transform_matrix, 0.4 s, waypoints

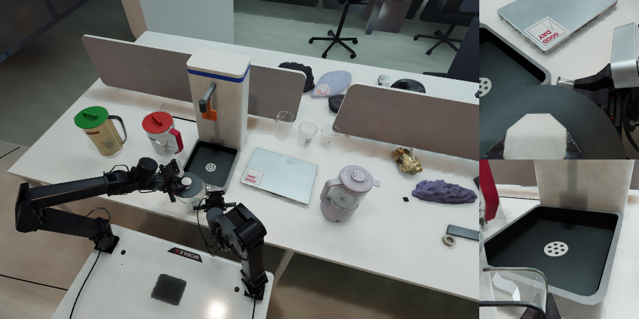R 294 -46 98, 90 42 -14, 41 -91 -10, 7. L 250 44 196, 53 -63 -56, -76 -65 0, 38. Camera -210 -290 1056, 58 15 -80, 27 -96 1
right matrix: 0.170 0.405 0.898 0.294 -0.030 -0.909 0.416 -0.046 0.985 -0.098 -0.143 0.098; gripper: 0.007
left matrix: 0.365 -0.764 0.533 0.250 -0.426 -0.646 -0.634 0.044 0.828 0.004 -0.561 0.196; gripper: 0.038

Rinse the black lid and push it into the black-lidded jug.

right matrix: 0.170 0.405 0.898 0.294 -0.032 -0.909 0.416 -0.046 0.985 -0.099 -0.142 0.098; gripper: 0.000
left matrix: 0.365 -0.766 0.530 0.251 -0.425 -0.643 -0.637 0.040 0.828 0.007 -0.560 0.187; gripper: 0.000
